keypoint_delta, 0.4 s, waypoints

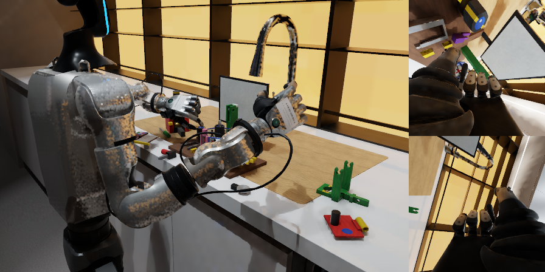R 143 140 672, 1 -26 97, -94 34 10, 32, tips -7 -72 142, -6 -119 144, 3 -82 91, 19 -84 92, 32 -91 85. L -18 306 966, 61 79 -4, 62 -50 -61, 25, tips -3 83 138, -2 123 140, 6 89 85, 19 95 84, 32 100 78. Camera 378, 0 33 94, 100 0 0

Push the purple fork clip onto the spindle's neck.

R500501500503500500495503501t500499500i500501500 L525518456482520560482485587t500500500i500500500m500500500r500500500
